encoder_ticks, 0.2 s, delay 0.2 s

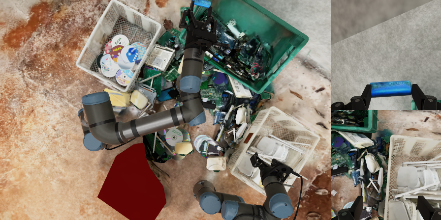R joints -73 -54 -112 -79 83 15, 369 -446 424, 47 1 -88, 0 -100 -1, 88. L joints 44 -65 57 -166 -25 10, 752 141 700, 95 31 -3, 29 -92 -28, 68. Camera 324 57 1482, 3 3 -100, 46 -89 -1
1220,1438,777,1154,2997,2221,88,2547,1314,2695,165,1769,2158,68

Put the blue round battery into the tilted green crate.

1220,1438,777,1154,2997,2221,88,2593,1450,2582,358,1531,2060,27
